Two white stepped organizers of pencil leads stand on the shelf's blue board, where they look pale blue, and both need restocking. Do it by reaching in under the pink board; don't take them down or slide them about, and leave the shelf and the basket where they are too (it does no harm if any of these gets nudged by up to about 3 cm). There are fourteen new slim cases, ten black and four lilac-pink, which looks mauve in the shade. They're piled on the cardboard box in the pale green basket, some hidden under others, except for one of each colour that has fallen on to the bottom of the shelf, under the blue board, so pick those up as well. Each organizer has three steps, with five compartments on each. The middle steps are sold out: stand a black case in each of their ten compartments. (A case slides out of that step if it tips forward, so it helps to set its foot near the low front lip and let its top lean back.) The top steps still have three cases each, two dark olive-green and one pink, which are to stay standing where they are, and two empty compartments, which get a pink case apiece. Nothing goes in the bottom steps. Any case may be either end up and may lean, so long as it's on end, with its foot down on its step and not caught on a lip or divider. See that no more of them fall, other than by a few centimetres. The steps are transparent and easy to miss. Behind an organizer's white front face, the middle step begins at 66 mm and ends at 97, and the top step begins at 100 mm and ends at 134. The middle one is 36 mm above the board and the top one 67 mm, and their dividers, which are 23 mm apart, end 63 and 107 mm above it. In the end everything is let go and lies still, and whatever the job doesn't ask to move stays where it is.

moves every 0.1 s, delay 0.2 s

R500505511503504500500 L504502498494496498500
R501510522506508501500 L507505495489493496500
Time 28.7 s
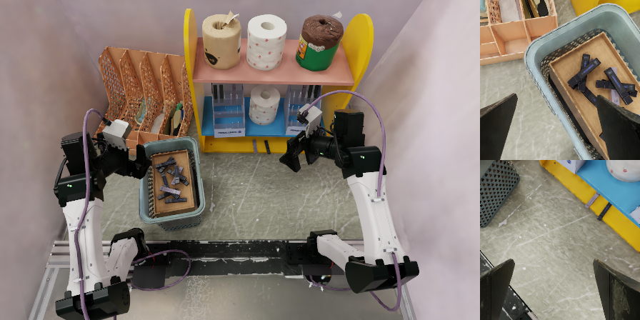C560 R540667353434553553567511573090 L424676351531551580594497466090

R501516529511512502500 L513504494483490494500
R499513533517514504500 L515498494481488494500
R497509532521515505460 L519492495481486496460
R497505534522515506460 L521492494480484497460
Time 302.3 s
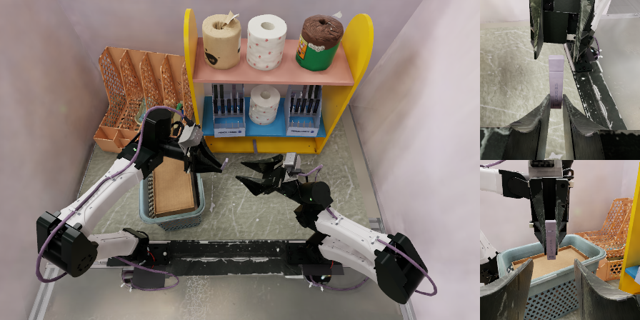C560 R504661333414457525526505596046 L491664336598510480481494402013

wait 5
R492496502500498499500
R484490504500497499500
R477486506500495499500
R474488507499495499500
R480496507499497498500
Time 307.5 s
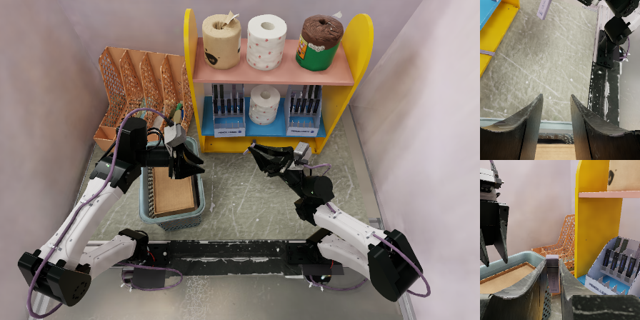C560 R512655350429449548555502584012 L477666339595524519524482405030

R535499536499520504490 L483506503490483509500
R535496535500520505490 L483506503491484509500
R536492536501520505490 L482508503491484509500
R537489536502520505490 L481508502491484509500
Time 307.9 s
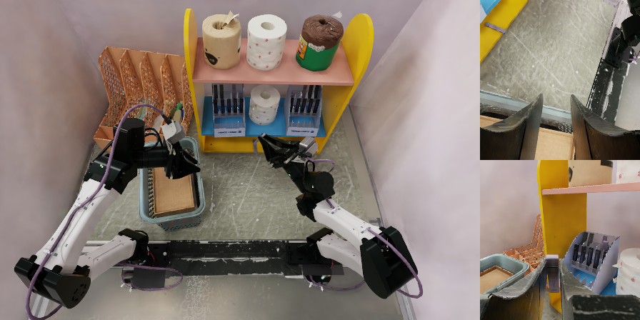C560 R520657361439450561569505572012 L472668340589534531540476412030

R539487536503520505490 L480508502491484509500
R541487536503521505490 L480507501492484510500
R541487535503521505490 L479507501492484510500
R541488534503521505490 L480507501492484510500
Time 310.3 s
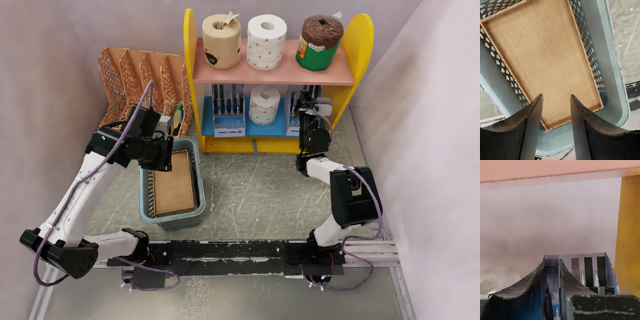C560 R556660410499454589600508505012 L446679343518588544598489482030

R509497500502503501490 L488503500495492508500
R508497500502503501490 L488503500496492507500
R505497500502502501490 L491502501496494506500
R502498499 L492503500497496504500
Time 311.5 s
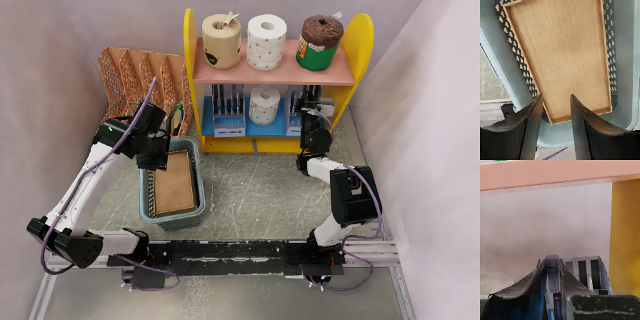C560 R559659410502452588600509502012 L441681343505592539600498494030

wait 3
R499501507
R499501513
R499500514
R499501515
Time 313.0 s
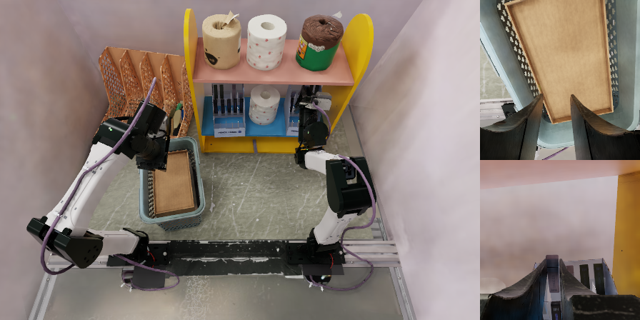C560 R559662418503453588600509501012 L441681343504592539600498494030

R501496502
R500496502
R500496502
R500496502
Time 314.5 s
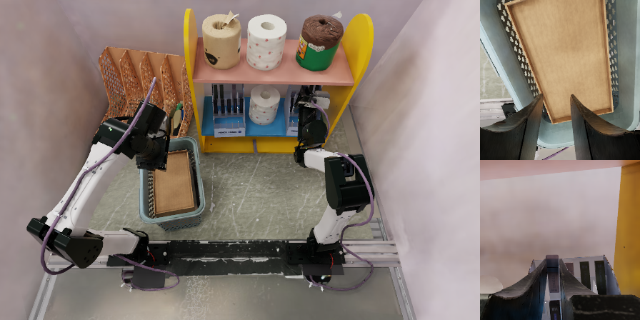C560 R559664420503456590600508500013 L441681343504592539600498495030

R500518502490500499490
R499517502489500499490
R499515501489500498490
R500510500491500499490
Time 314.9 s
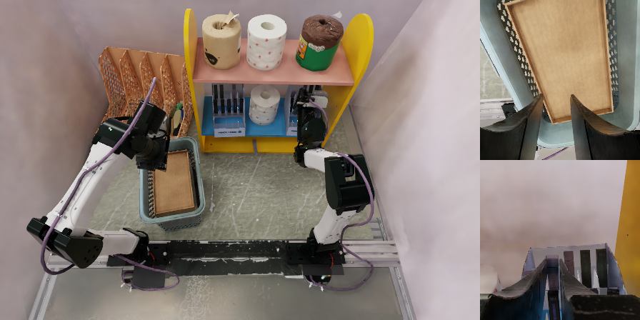C560 R558669421503462592600507500013 L441681343504592539600498495030

R500501498494500499490
R500497497495500499490
R500497497496500500490
R500497496497500500490
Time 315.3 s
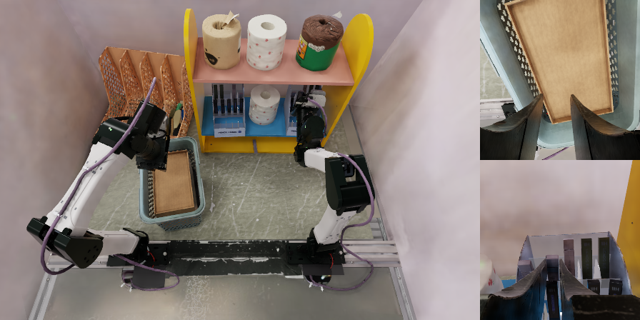C560 R558673422502470595600505499012 L441681343504592539600498495030

R500497496
R500496496
R500496496
R500497496
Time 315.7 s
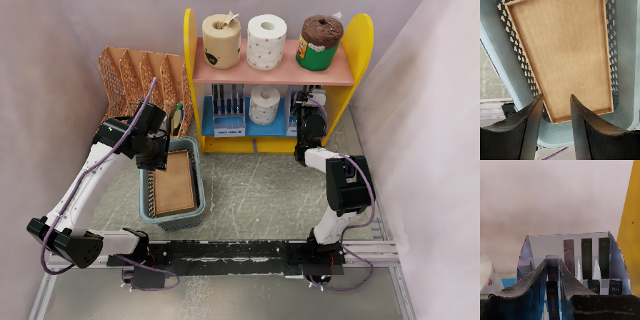C560 R558673422502472596600505499012 L441681343504592539600498495030

R500497497
R500497498
R500497498
R500498498
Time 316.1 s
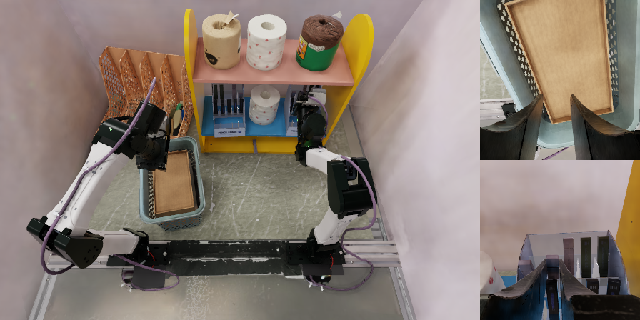C560 R558673422502474597600505499012 L441681343504592539600498495030

R500498499
R500498499
R500498499
R500498499
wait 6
R500502500
R500503500
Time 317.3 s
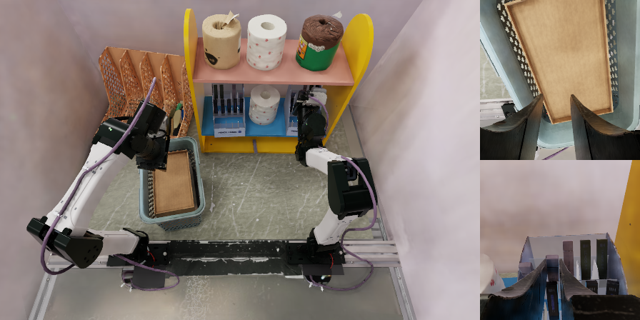C560 R558672421502473596600505499012 L441681343504592539600498494030

R500504500
R500504500
R500503500499500500514
R499503500499500500507
R499500500500500500506
R500495501
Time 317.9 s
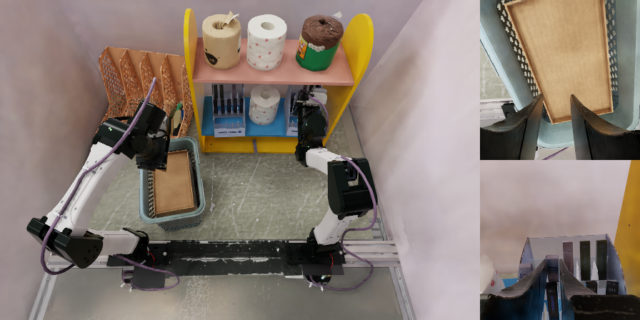C560 R559672421502472596600505499017 L441681343504592539600498494030

R500491491501499500500
R500488481502499500500
R499487467
R499488460502499500500
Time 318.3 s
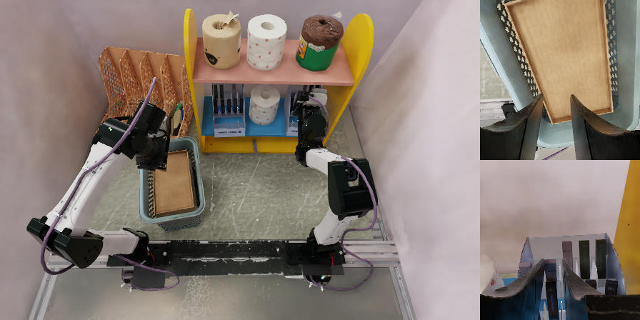C560 R559671420502472596600505499019 L441681343504592539600498494030

R498493470
R491505472498498499500
R485516473495498499500
R483523472493499498500
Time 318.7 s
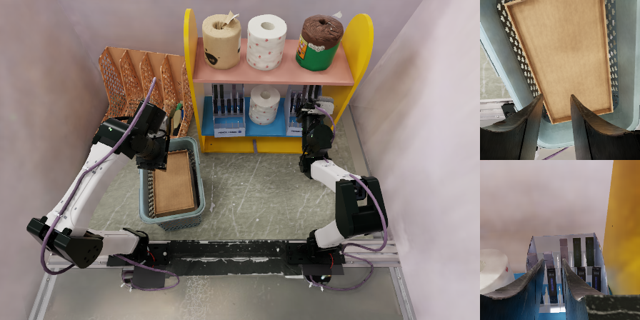C560 R560666409502468595600506499019 L441681343504592539600498494030

R478525475492498498516
R476527480491499498516
R475534484489499498512
R473541486488498497500
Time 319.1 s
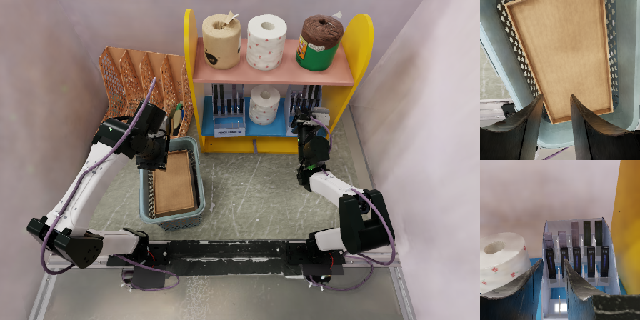C560 R554669399499471596600507503029 L441681343504592539600498494030

R474542487488498497500
R474541488489497497500
R473541490489497497500
R473544492488497497500
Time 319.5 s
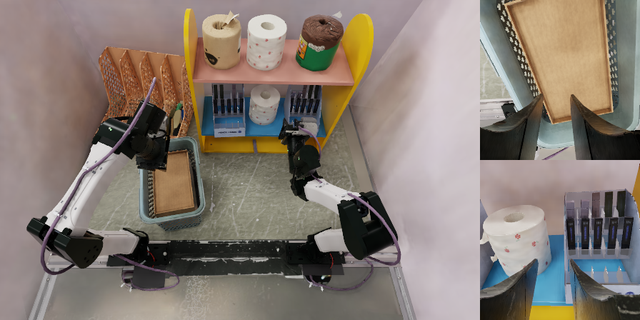C560 R545679393495479598600507507035 L441681343504592539600498494030

R473548493487497497500
R474551494487496497500
R475551494487496498500
R475551494487496498500
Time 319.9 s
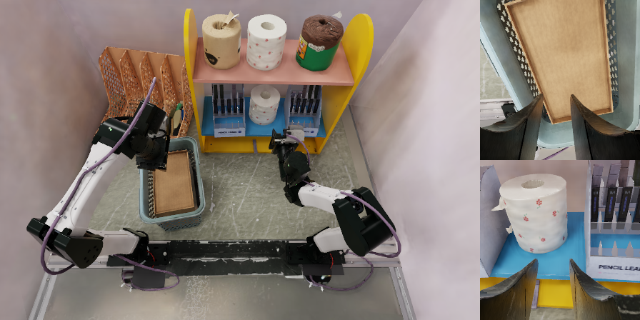C560 R536689389490488599599505511035 L441681343504592539600498494030

R482536496491498500500
R483535497491498500500
R483537497490498499500
R480545497488498498500
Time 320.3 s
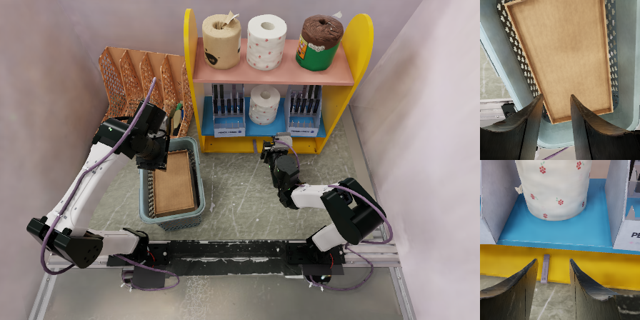C560 R530701386486500599599504514035 L441681343504592539600498494030

R483538497490498498500
R486536501490499498500
R488530504492499498500
R488531505491499498500
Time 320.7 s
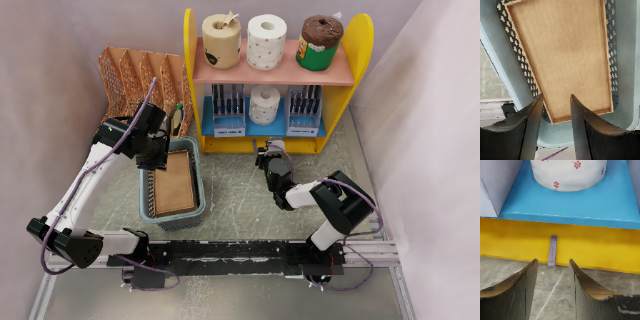C560 R526712384483509598599504517035 L441681343504592539600498494030

R487528505492499498500
R487522505493499498500
R489517507495500498500
R491515509496500498500
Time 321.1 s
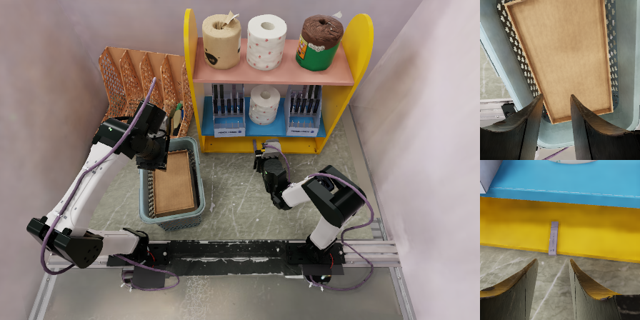C560 R524719385483516597599503516035 L441681343504592539600498494030

R493514511497501498500
R494513511497501498500
R494511512497501498500
R495510512498501498500
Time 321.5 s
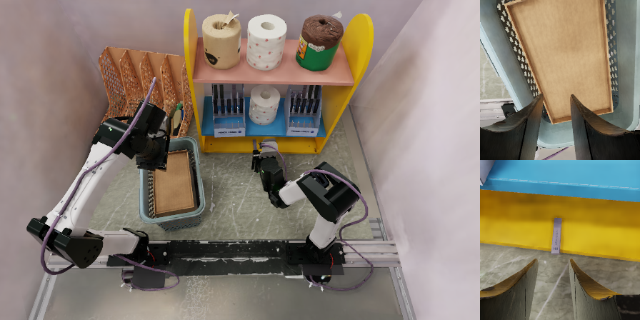C560 R522722386483519597599502517035 L441681343504592539600498494030

R496509510
R497510507497501498500
R498507506
R498505506
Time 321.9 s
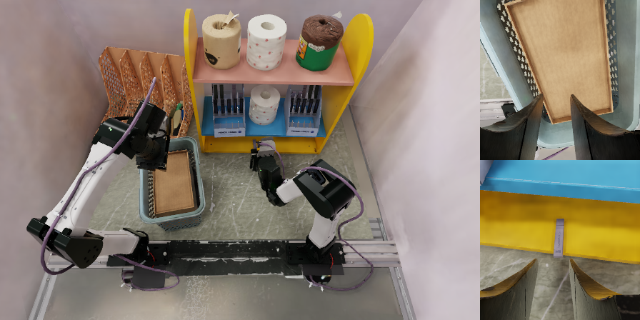C560 R521724388483520597599502517035 L441681343504592539600498494030

R498506506
R499506505
R499506505
R501506502
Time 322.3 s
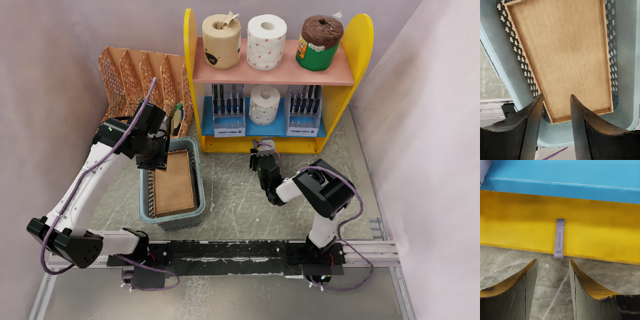C560 R521724388483520597599501517035 L441681343504592539600498494030

R501504501
R501502500
hold
hold
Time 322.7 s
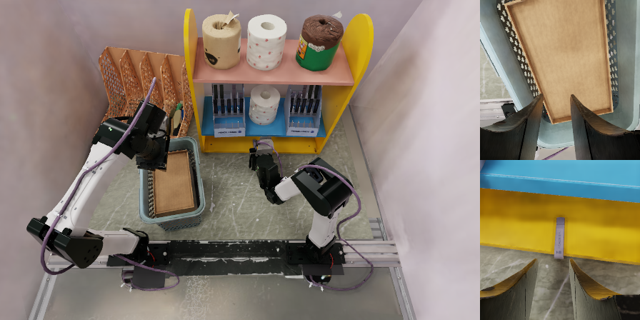C560 R521725389484522596599500516035 L441681343504592539600498494030

hold
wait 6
R500502510501501500500
R500506518500502500500
R499506519
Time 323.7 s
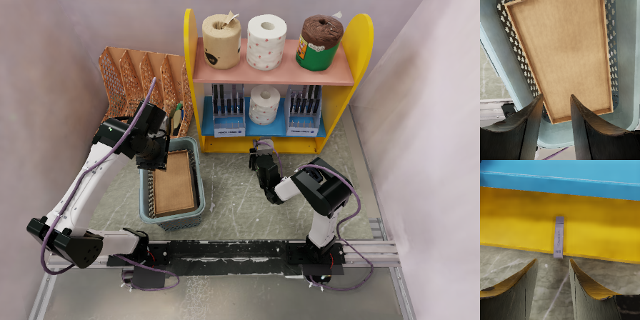C560 R521726389485522596599500516035 L441681343504592539600498494030

R499507516500502500500
R498507512
R497507511500501500500
R499507511
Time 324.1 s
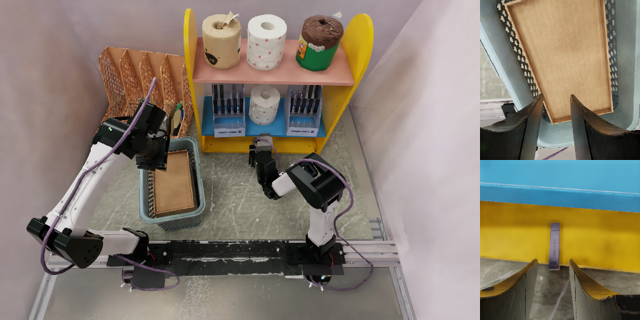C560 R521728394488523596599500513035 L441681343504592539600498494030

R498504508500500500500
R499504506
R498505505500500500500
R498504503
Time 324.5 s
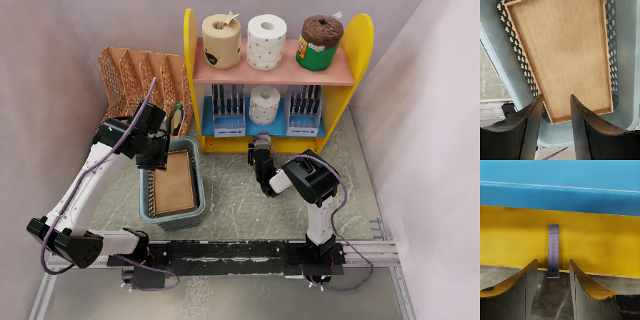C560 R521732397489525596599499511035 L441681343504592539600498494030

R497504503
R499505501499499500500
R499504501
R500505500
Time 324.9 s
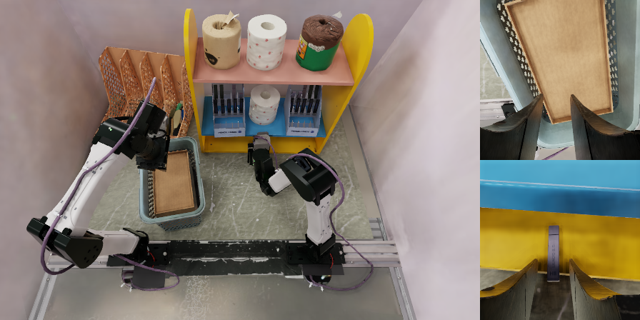C560 R520733398490525596599499511035 L441681343504592539600498494030

R499504499
R499504498
R499504498
R499505498
R499504498
R499504498
R499504498
R499504498
R499504499
R499504499
R499504499
R499504498499500499472
R500504498499500499472
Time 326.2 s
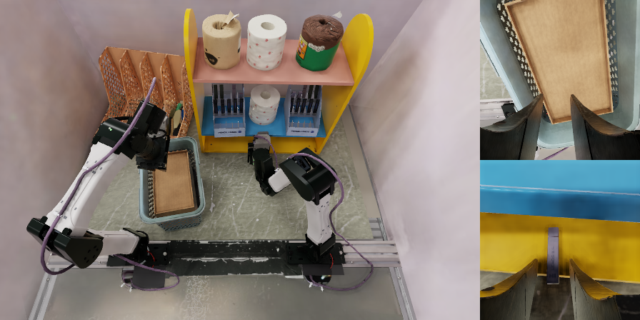C560 R521733399490524596599499510035 L441681343504592539600498494030

R500504498499500499480
R499504498499500499495
R499498495500499500495
R500492492501499500495
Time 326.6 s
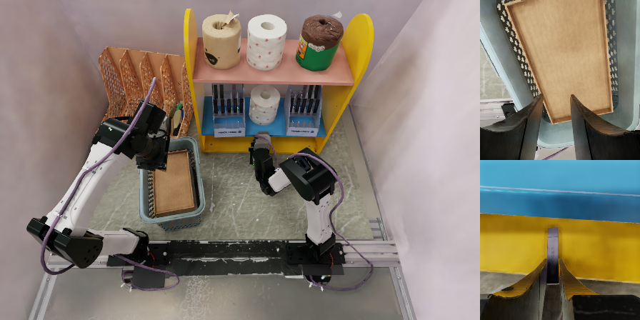C560 R521733399490524597599499510013 L441681343504592539600498494030

R501487483501497500490
R501482474501495500490
R503479465501491498490
R503476465502488497490
R506475470502483494490
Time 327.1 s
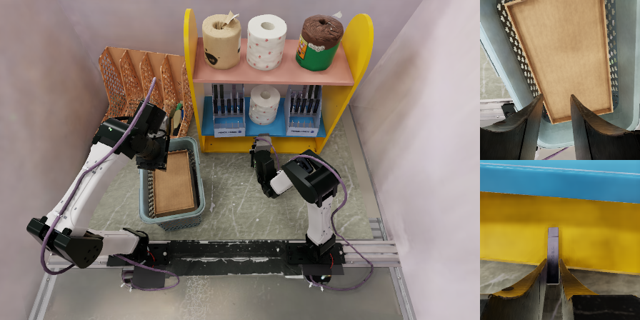C560 R521733394487527596599499513012 L441681343504592539600498494030

R508474475503478492490
R510475479503475491490
R514478481503474490490
R513483476503472490490
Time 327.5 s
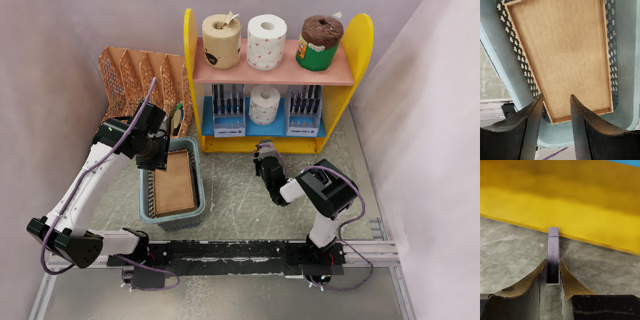C560 R524730384474532591595495529012 L441681343504592539600498494030

R512486471502469490490
R513490465502468491490
R513491462502467492490
R514493460503468493490
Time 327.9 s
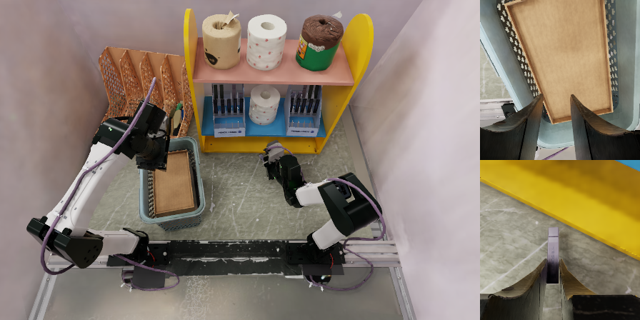C560 R530728379459537584588490547012 L441681343504592539600498494030

R515495459504469494490
R517496459506471495490
R517497459508472495490
R515498461510473496490
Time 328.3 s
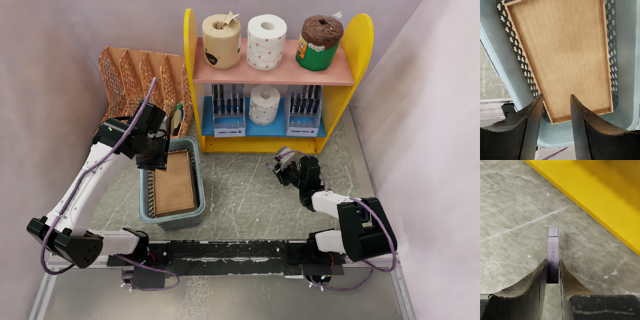C560 R539727368440541569571488569012 L441681343504592539600498494030

R513498463512473497490
R510499467512475500490
R508499470513477502490
R505498475513481506490
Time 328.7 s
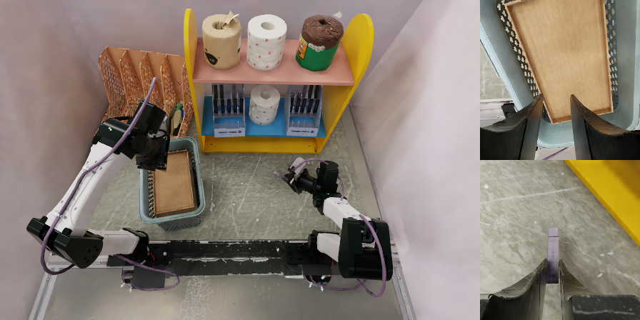C560 R548727360430540559558483580012 L441681343504592539600498494030

R504497479513484508490
R505501484510489511490
R505502489507492512490
R503498495508494509490
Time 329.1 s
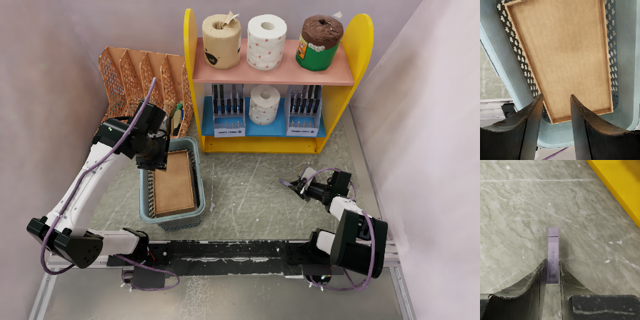C560 R553729353421533552549484585012 L441681343504592539600498494030

R501496501506495506490
R499496504505496503490
R500499505502498503490
R501501505500499503490
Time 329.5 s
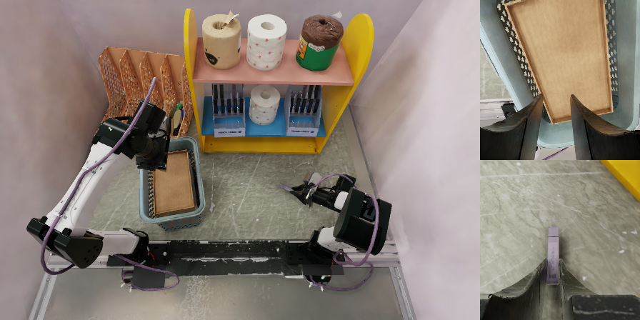C560 R555733350417528549549491587013 L441681343504592539600498494030

R501497505
R502497507503499502490
R501497506502499502490
R501500505501499503490
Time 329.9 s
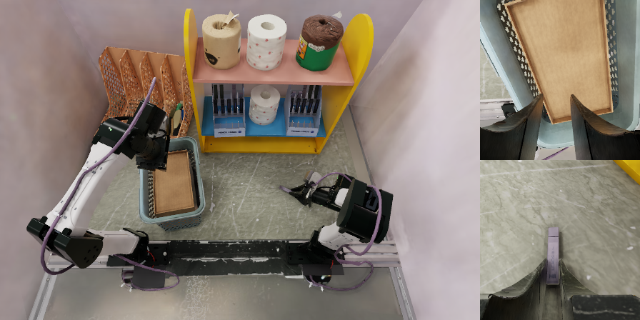C560 R554735350416528547548497588012 L441681343504592539600498494030

R501500505501499502490
R501499504
R502499504503500499490
R502498503503500498490
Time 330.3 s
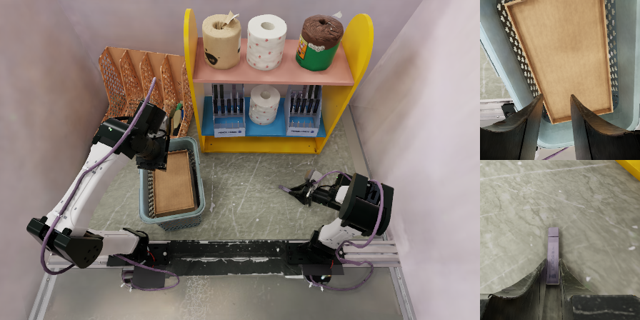C560 R554736351415526546548502588012 L441681343504592539600498494030

R502498503504500498490
R502498503504500498490
R502498503504500498490
R502498503503500498490
R502498503503500498490
R502499502503500498490
R501499502503500498490
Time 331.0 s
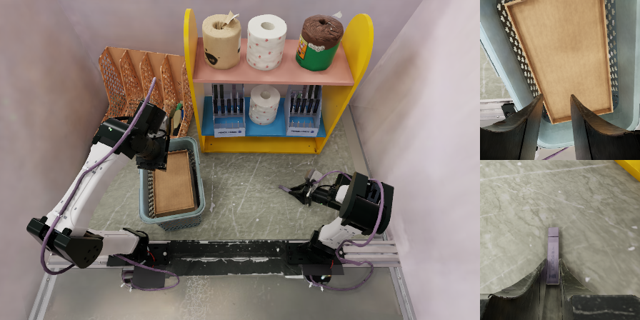C560 R554736351415525546548502588012 L441681343504592539600498494030

R501499501
hold
hold
R499501498
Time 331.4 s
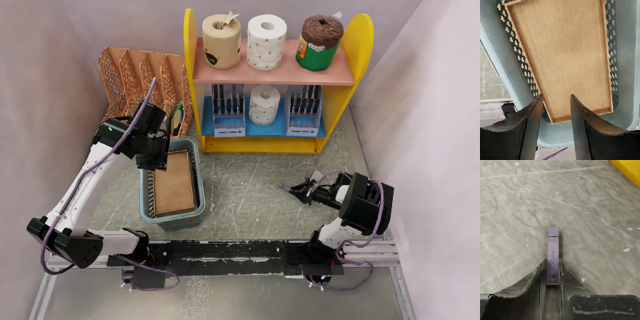C560 R555736352415525546548499588012 L441681343504592539600498494030

R499501498
R499501498
R499501498
hold
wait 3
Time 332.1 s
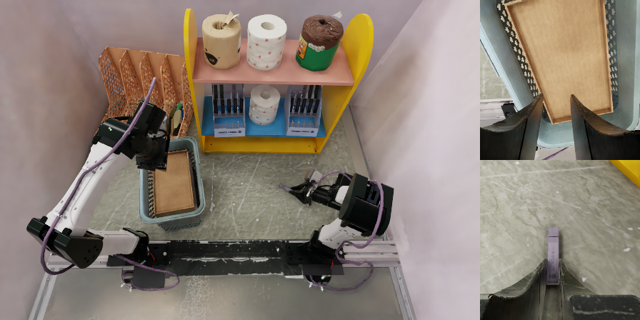C560 R555736351415526546548498588012 L441681343504592539600498494030

R500500500500500500516
R500500500500500500516
R500500500499500500515
hold
R501494499504501499500
R501487498508501497500
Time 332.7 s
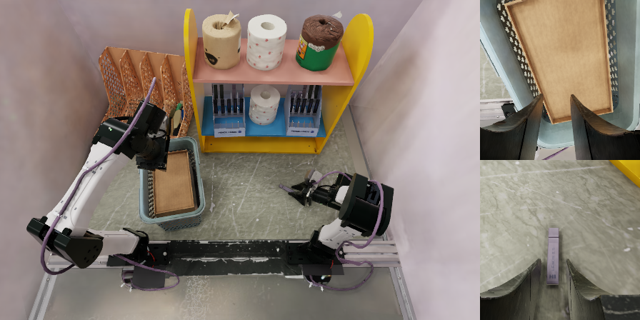C560 R555736351415526546548498588027 L441681343504592539600498494030

R503480496512503493500
R505477495515504490500
R502479497508504486500
R498484499499503484500
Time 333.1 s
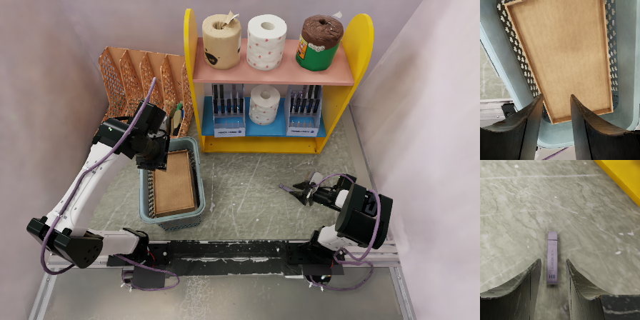C560 R555731351417525550549487586027 L441681343504592539600498494030

R494492502487503483507
R493499503478505483507
R496502507474509482505
R498504507474511480500
